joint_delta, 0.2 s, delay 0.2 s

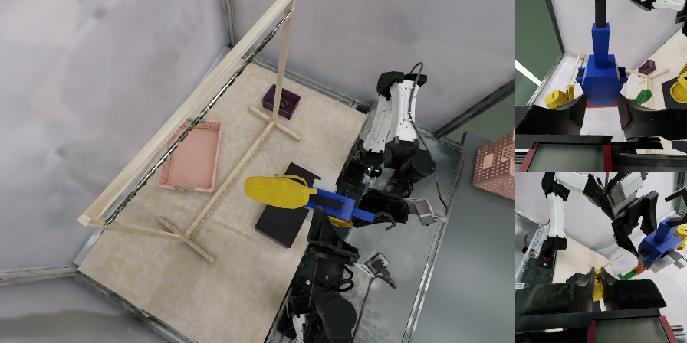R joints 110 47 37 17 31 -51, 3 16 323, 20 98 10, 64 -20 74, 14. L joints -61 38 57 -13 14 71, 116 68 427, 24 -96 13, -24 -19 -95, 62. Camera 206 209 1007, 14 -27 -95, -89 -46 0

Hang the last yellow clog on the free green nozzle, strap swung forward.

R484511507590521501486 L498501479508510503460
